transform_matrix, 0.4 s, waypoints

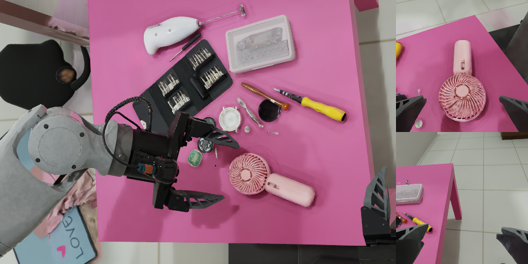R 259 -183 182, 79 18 -59, 14 -98 -12, 79. L 249 105 81, -19 -61 -77, -95 31 -1, 79. Camera 290 -201 701, 3 50 -87, 2 -87 -50
right matrix: 0.604 0.139 0.785 0.259 -0.010 -0.983 0.182 -0.183 0.797 -0.118 -0.592 0.182; gripper: 0.079
left matrix: -0.245 -0.952 -0.186 0.249 -0.732 0.307 -0.608 0.105 0.635 -0.013 -0.772 0.081; gripper: 0.079

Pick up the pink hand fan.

right matrix: 0.697 0.045 0.715 0.247 -0.296 -0.891 0.344 -0.147 0.653 -0.452 -0.608 0.181
left matrix: -0.241 -0.953 -0.186 0.242 -0.733 0.304 -0.608 0.087 0.636 -0.010 -0.772 0.031
